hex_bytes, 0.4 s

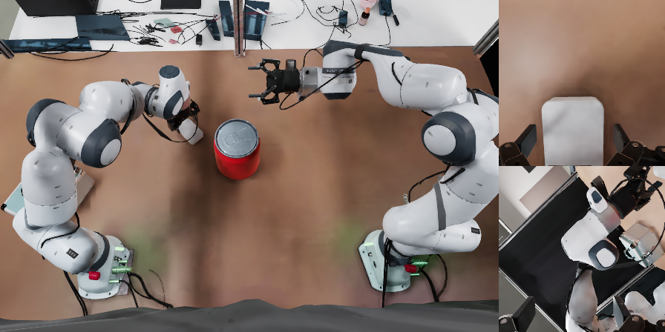R 7 873 687, -100 0 -4, 3 76 -64, 87. L -262 1210 716, 1 100 0, 74 0 68, 87. Camera 1245, 1 92 40, 100 -1 0

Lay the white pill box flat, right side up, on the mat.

8008008008008008000008027FE406800800800000
